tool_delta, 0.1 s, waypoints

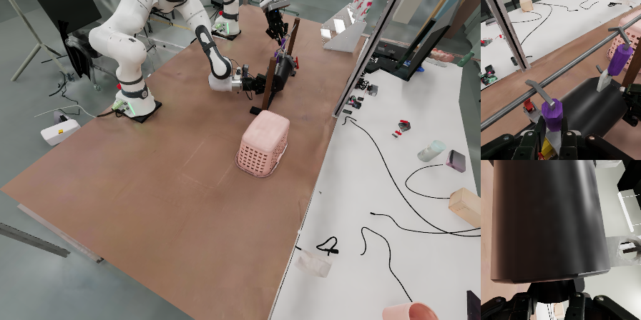R 221 746 1055, 100 -4 -4, -4 -99 -15, 37. L 262 593 1230, 40 66 -64, -89 9 -46, 21. Camera 871, 5 81 58, 100 -6 0

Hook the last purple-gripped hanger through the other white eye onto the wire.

R499501499501500497463 L500501502499500500479
